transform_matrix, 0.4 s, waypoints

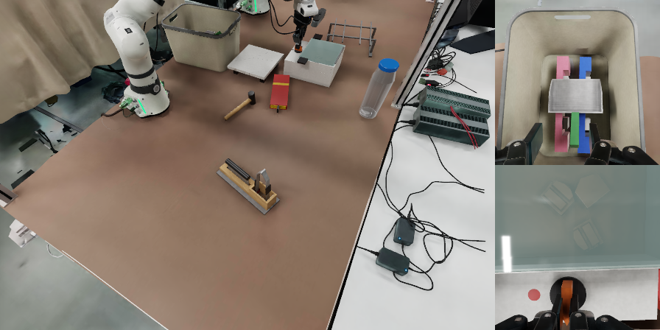R 454 74 115, 0 -1 -100, 2 -100 1, 11. L 23 -52 327, -33 -4 -94, -10 99 0, 50. Camera 862 -1147 851, -31 50 -81, 88 48 -3
right matrix: 1.000 0.021 0.001 0.454 0.021 -1.000 -0.006 0.074 0.001 0.006 -1.000 0.115; gripper: 0.011
left matrix: -0.939 -0.100 -0.330 0.023 -0.093 0.995 -0.037 -0.052 0.332 -0.004 -0.943 0.327; gripper: 0.050

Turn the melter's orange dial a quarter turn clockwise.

right matrix: 0.733 -0.680 -0.005 0.457 -0.680 -0.733 0.002 0.074 -0.005 0.002 -1.000 0.110; gripper: 0.000
left matrix: -0.938 -0.101 -0.331 0.023 -0.093 0.995 -0.037 -0.052 0.333 -0.004 -0.943 0.327
